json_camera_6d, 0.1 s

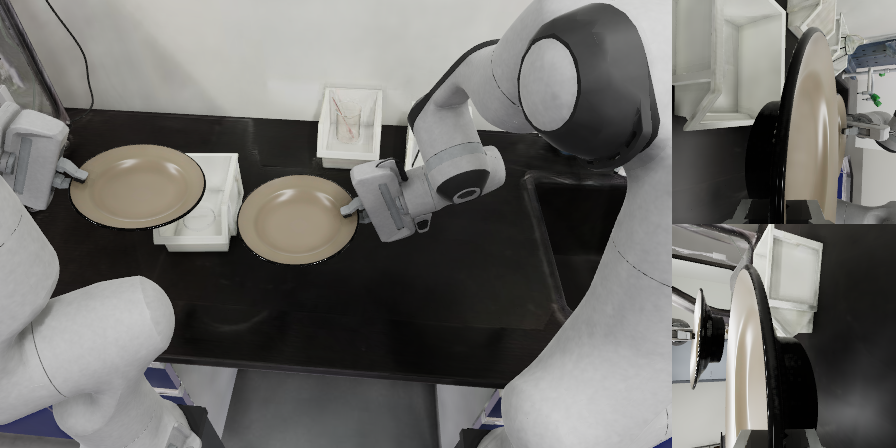R 25 -18 871, -93 31 20, 35 56 75, 6. L -456 -78 811, 85 35 40, 53 -58 -62, 6. Camera 811, 1 -67 -75
{"right": {"position": [0.025, -0.018, 0.871], "rotation": [-0.121, -0.767, 0.630, 0.345, 0.563, 0.751], "gripper": 0.006}, "left": {"position": [-0.456, -0.078, 0.811], "rotation": [-0.012, -0.732, 0.681, 0.532, -0.582, -0.616], "gripper": 0.006}}

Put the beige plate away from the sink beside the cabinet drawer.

{"right": {"position": [-0.020, -0.026, 0.882], "rotation": [-0.103, -0.756, 0.646, 0.354, 0.579, 0.734], "gripper": 0.000}, "left": {"position": [-0.519, -0.044, 0.795], "rotation": [-0.116, -0.737, 0.666, 0.549, -0.607, -0.575], "gripper": 0.000}}
